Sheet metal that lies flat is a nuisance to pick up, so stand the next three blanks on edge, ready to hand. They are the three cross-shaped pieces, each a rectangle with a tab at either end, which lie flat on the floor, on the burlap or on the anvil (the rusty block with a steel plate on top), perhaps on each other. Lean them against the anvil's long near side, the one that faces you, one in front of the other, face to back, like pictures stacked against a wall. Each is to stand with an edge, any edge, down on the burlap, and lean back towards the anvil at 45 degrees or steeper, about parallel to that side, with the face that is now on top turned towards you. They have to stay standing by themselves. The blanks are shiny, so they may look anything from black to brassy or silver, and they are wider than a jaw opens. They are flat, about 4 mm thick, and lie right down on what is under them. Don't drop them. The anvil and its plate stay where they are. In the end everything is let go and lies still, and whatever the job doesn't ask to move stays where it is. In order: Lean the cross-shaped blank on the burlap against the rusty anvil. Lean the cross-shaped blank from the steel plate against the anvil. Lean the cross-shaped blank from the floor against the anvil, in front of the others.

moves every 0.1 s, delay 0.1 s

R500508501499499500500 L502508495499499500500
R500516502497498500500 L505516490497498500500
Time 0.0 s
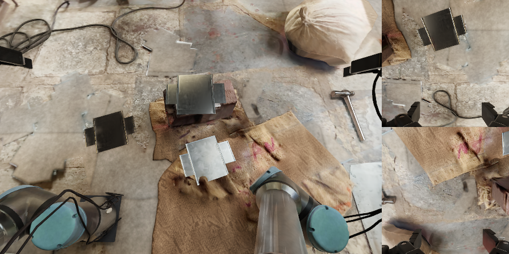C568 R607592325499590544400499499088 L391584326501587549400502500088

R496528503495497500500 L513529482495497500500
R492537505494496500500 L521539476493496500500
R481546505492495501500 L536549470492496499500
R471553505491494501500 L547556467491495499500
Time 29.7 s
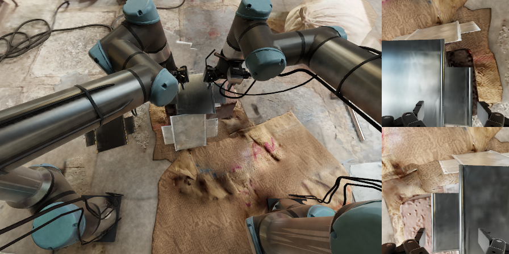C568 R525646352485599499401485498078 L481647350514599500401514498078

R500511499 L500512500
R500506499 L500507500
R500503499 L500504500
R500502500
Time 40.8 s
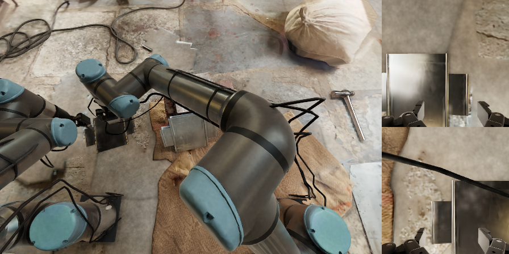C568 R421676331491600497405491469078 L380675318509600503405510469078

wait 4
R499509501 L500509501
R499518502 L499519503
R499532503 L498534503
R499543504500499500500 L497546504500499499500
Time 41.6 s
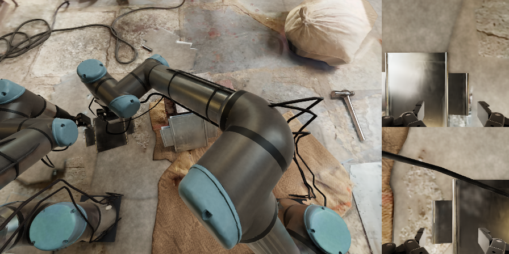C568 R421678332491600497405490469078 L380677318509600503405510469078

R499547503 L497550503
R499548503 L498551502
R500541501 L499543500
R500534501 L500535499
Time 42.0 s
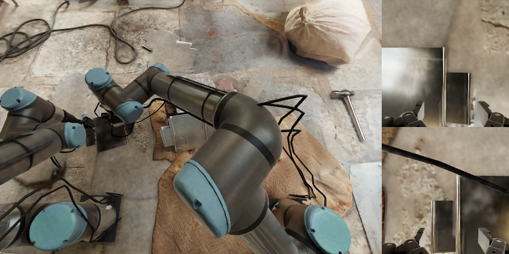C568 R421688333491600497405490469078 L380688320510599503406510469078

R500523500 L500524499
R500514500 L500515499
R500508500 L500508499
R500504500 L500504499
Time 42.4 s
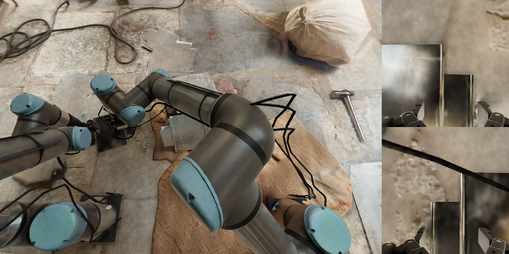C568 R421695333491600496406490469078 L379695320510599503406510469078

R500502500 L500502499
hold
hold
hold
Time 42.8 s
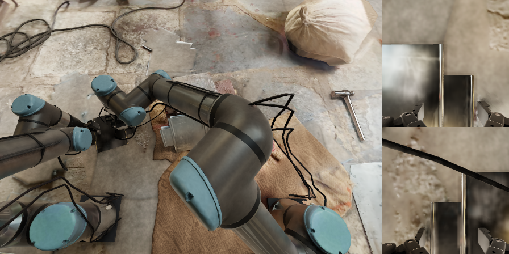C568 R421696333491600496406491469078 L379696319510599503406510469078

hold
hold
R501499500 L500500500
R500500500 L500501500
R500500500
hold
hold
hold
R500500500
R500501500 L500501500
hold
hold
hold
hold
L500501500
R500501500
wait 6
L500501500
hold
hold
hold
hold
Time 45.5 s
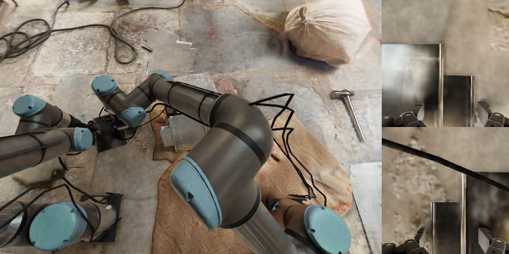C568 R421696333491600496406490469078 L379697319510599503406510469078

hold
R500501499 L501500500
R499501499 L502500500
R498501499 L503500500
R497501498 L504500500
R497501498 L504500500
R497501498 L504500500
R497501498 L503500500
R498501498 L504500501
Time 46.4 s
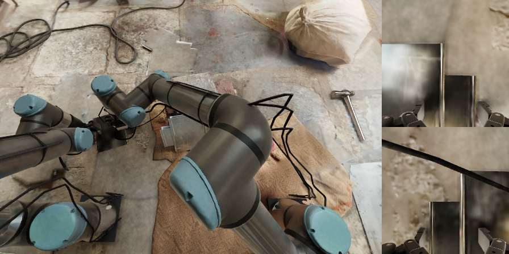C568 R420696333491600497406490469078 L380697320510599503406510469078

R498501498 L504500501
R498501498 L503500501
R498501497 L503500501
R498501497 L503500500
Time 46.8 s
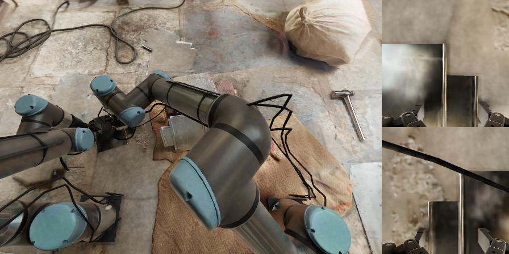C568 R420696333491600497406490469078 L381697320510599503406510469078

R498501497 L503500500
R498501497 L503500500
R498500498 L503499500
R498499498 L503498501
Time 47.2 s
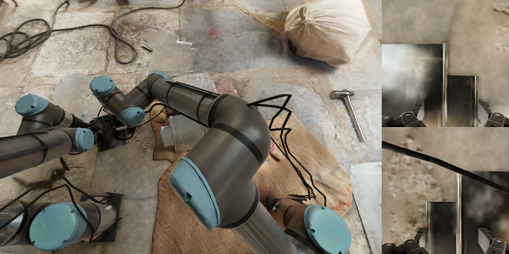C568 R419696333491600497405490469078 L381697320510599503406510469078

R498497498 L503496501
R498496498 L503494501
R497492498 L503491501
R496489498 L503488502
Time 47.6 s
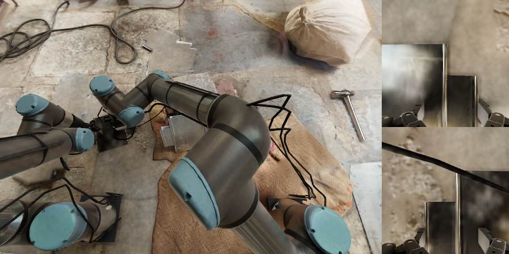C568 R419696332491600496405491469078 L382696320510599503406510468078

R496490498 L503490502
R496490498 L503492502
R496491498 L503495502
R495492498 L503496502
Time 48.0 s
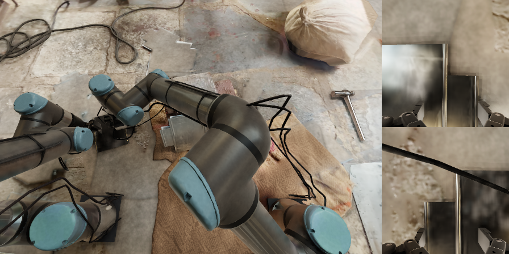C568 R419695332492600496405491469078 L382694320509600503406510468078

R495493498 L503497502
R495493498 L503498502
R495494498 L502498502
R495494498 L502498502
R495494497 L502498502
R495494497 L502498502
R495494497 L502498502
R495494497 L502498502
R501487493502501502500 L507491499501502500500
R507480488503502502500 L512484496502503500500
R515471482504504502500 L520475492503505501500
R521464476505506503500 L525468488504506501500
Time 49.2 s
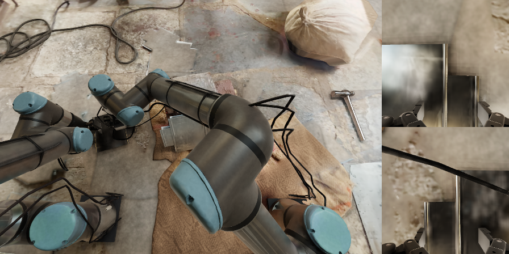C568 R420693332492600497405491470078 L383692319509600503405509469078

R525459473505507503500 L529463486505507501500
R527456470505507503500 L531460484506508501500
R528454470506507503500 L533459484506508500500
R529454469506507503500 L534458483506508500500
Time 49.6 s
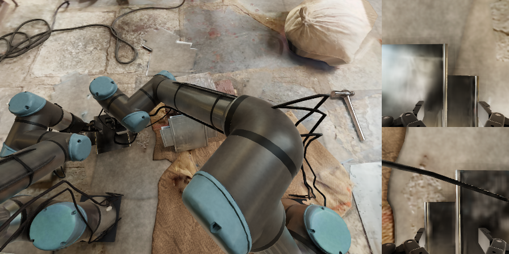C568 R427685326491600501404491475078 L389684316508600506404509475078

R530454469506507502500 L535459483506508500500
R531454469506507502500 L536459483506508500500
R532455469507507502500 L537459483507508500500
R533456470507507503500 L538460483507508500500
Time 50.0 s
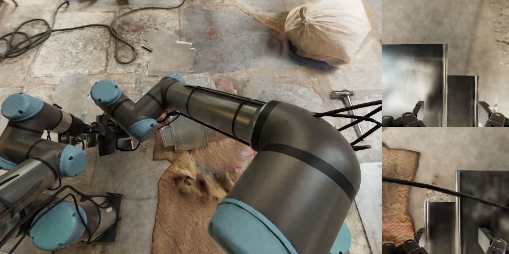C568 R435675320490599507402492481078 L396675312507599511402509482078

R534457471508507503500 L539461483507508500500
R535458471508507503500 L541461484508508500500
R537459473508506503500 L543463484508507500500
R539461474509505502500 L545464484509507500500
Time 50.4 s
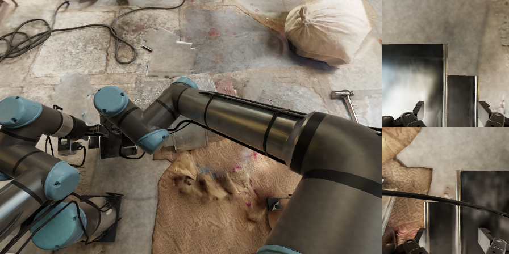C568 R445666313490599513401492487078 L405665308507598516401509489078

R542463476510505502500 L548467485510506500500
R544465477510504502500 L550468486510505500500
R547469479511503502500 L553471487511504499500
R548471481512502503500 L555474488512503499500
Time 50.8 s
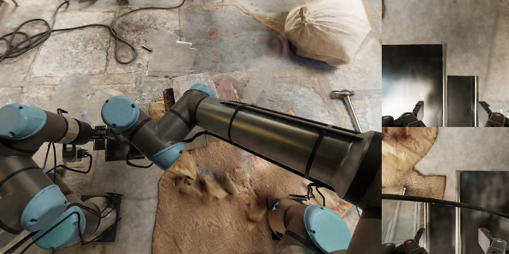C568 R455658308490597521401492490078 L416658304507597523401508494078

R551476484514501503500 L557478489514502499500
R552480486515501503500 L559481491515502499500
R554485490517500503500 L561486493516501499500
R555489493518499502500 L562490494518500499500
